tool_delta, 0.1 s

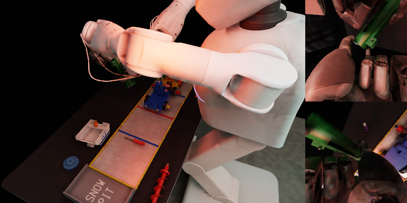R -134 585 829, -53 65 55, 73 1 68, 47, tips -58 -64 199, -56 -124 200, -28 -77 96, -8 -81 90, 9 -89 81. L -180 515 857, 56 74 37, -82 56 12, 54, tips -59 61 198, -57 126 198, -29 79 95, -10 81 92, 9 87 82. Camera 765, 0 68 73, 100 0 0

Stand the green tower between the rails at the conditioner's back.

R500500500500500500453m500500500 L500500504500500500503t500500500i500500500r500500500l500500500
